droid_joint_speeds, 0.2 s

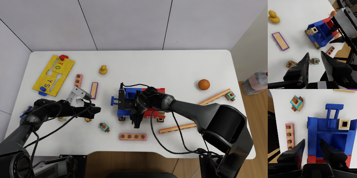R joints 52 113 -72 11 41 -43, 229 40 77, 2 28 -96, 100 -5 1, 50. L joints 12 79 -30 -58 53 80, 237 206 134, 25 -63 -74, -52 -73 45, 38. Camera 12 8 854, 40 3 -92, 0 -100 -4

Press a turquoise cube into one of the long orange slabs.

[-0.04, -0.15, -0.05, -0.03, 0.21, 0.01, 0.50, 0.02, 0.05, -0.10, 0.24, 0.00, -0.31, 0.44]
